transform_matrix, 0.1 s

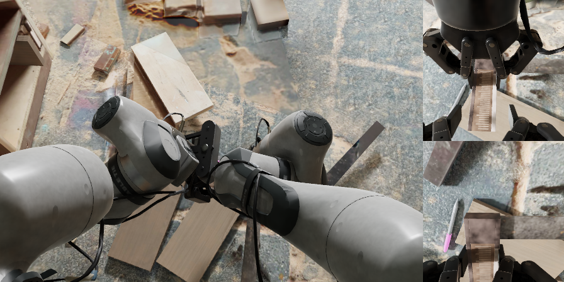R 447 -3 120, -3 27 -96, -99 -10 0, 41. L 437 51 149, 5 -56 -83, -99 -11 1, 66. Camera 125 -3 1078, 40 9 -91, 22 -98 0
right matrix: 0.098 -0.995 -0.028 0.447 -0.958 -0.102 0.268 -0.003 -0.270 0.000 -0.963 0.120; gripper: 0.041
left matrix: 0.093 -0.994 0.054 0.437 -0.822 -0.107 -0.559 0.051 0.561 0.008 -0.828 0.149; gripper: 0.066

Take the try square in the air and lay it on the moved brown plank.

right matrix: 0.100 -0.995 -0.028 0.447 -0.957 -0.104 0.269 -0.003 -0.271 0.000 -0.963 0.120; gripper: 0.001
left matrix: 0.078 -0.996 0.048 0.444 -0.838 -0.092 -0.538 0.033 0.540 0.002 -0.842 0.116; gripper: 0.067
